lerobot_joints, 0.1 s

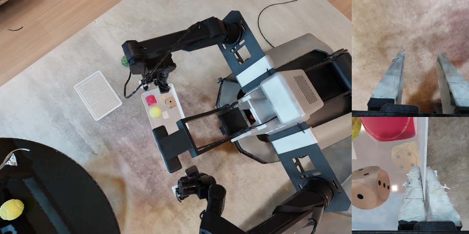R joints -4 119 -19 -76 9 4, 242 -329 128, 24 9 -97, -8 -99 -11, 2. L joints -39 103 -41 -36 30 -17, 290 132 227, 26 -9 -96, 1 -100 10, 39. Camera 310 30 1159, -8 -18 -98, -91 41 0
{"right_j1.pos": -3.6, "right_j2.pos": 119.0, "right_j3.pos": -19.4, "right_j4.pos": -75.7, "right_j5.pos": 8.6, "right_j6.pos": 4.0, "right_grip.pos": 2, "left_j1.pos": -38.7, "left_j2.pos": 102.6, "left_j3.pos": -40.9, "left_j4.pos": -35.9, "left_j5.pos": 30.2, "left_j6.pos": -16.9, "left_grip.pos": 39}

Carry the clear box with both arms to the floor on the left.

{"right_j1.pos": 3.4, "right_j2.pos": 117.8, "right_j3.pos": -21.7, "right_j4.pos": -72.7, "right_j5.pos": 2.2, "right_j6.pos": 5.5, "right_grip.pos": 0, "left_j1.pos": -40.2, "left_j2.pos": 106.6, "left_j3.pos": -42.7, "left_j4.pos": -38.0, "left_j5.pos": 31.7, "left_j6.pos": -17.7, "left_grip.pos": 39}
